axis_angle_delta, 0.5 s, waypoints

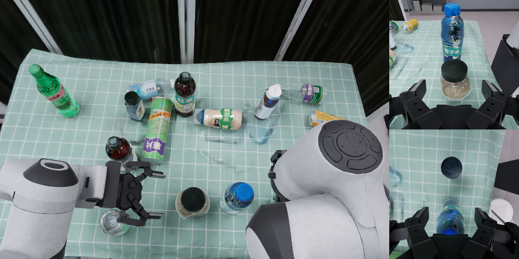R 327 -182 219, 0 -5 -100, -100 -5 0, 70. L 319 75 139, 2 -87 -50, -100 -2 0, 85. Camera 218 15 844, 37 -2 -93, 4 -100 4

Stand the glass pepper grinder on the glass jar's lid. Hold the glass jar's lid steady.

right position: 0.7 -7.3 -5.7; rotation: 0.99 0.08 -0.06 2.7; gripper: 7.0
left gripper: 8.5
